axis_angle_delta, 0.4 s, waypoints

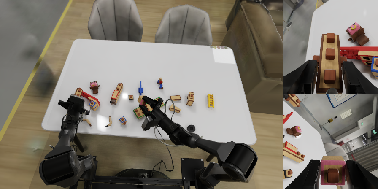R 279 30 238, 69 73 -4, 39 -33 86, 31. L 318 398 148, 86 25 -43, -6 -81 -58, 31. Camera -101 13 960, 51 4 -86, 7 -100 0

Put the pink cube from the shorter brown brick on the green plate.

right position: 0.0 0.0 0.0; gripper: 0.0
left position: -0.2 4.5 -6.9; rotation: -0.97 -0.06 0.25 24.3; gripper: 0.0
